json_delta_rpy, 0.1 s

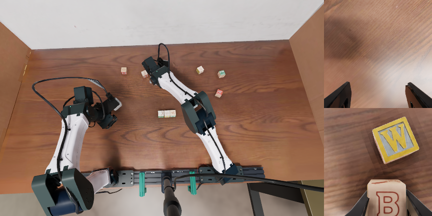R 514 3 24, 49 -12 -86, -25 -97 -1, 31. L 276 246 114, 24 -25 -94, -71 -70 0, 54. Camera 44 15 864, 33 -1 -94, -4 -100 -1

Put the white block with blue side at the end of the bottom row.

{"right": {"position": {"x": 1.2, "y": 0.7, "z": 4.5}, "rotation": {"roll": 0.0, "pitch": 0.1, "yaw": 0.0}, "grip": 0.22}, "left": {"position": {"x": 8.0, "y": -4.2, "z": 0.6}, "rotation": {"roll": -0.5, "pitch": -0.4, "yaw": -0.8}, "grip": 0.56}}
